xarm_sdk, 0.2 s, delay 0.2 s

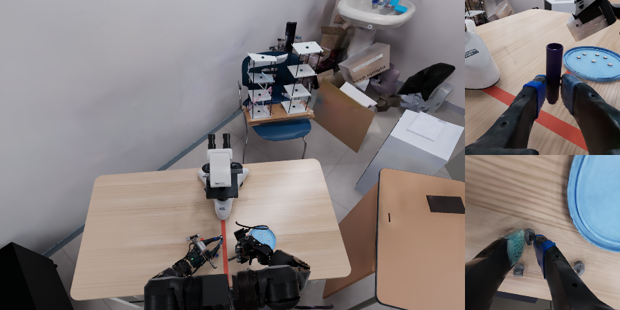R 195 -98 17, 0 0 -100, 30 -95 0, 11. L 263 11 79, 54 -84 0, -84 -54 0, 13. Camera -114 -37 1285, 56 -3 -83, -9 -100 -2
right.set_servo_cartesian([195.4, -97.8, 16.8, -179.9, -0.1, 17.6])
right.set_gripper_position(103)
left.set_servo_cartesian([262.9, 11.4, 78.5, 97.1, -89.9, 25.5])
left.set_gripper_position(116)

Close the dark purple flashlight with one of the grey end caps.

right.set_servo_cartesian([210.3, -87.9, 79.0, -179.2, -10.1, 24.1])
right.set_gripper_position(0)
left.set_gripper_position(0)
